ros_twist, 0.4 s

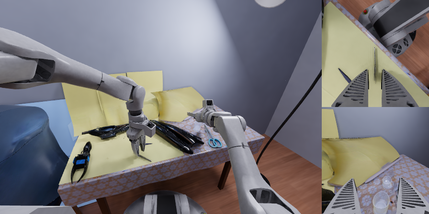R 517 -222 126, 91 3 -42, 2 -100 -3, 119. L 265 137 41, 0 0 -100, -87 50 0, 36. Base. Camera -241 24 571, 89 0 -46, 0 -100 0

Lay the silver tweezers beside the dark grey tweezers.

right_twist: {linear: {x: 0.000, y: 0.000, z: 0.000}, angular: {x: 0.00, y: 0.00, z: 0.00}}
right_gripper: {position: 0.119}
left_twist: {linear: {x: -0.002, y: -0.013, z: -0.007}, angular: {x: 0.00, y: 0.01, z: 0.03}}
left_gripper: {position: 0.035}
cmd_vel: {linear: {x: 0.000, y: 0.000}, angular: {z: 0.000}}
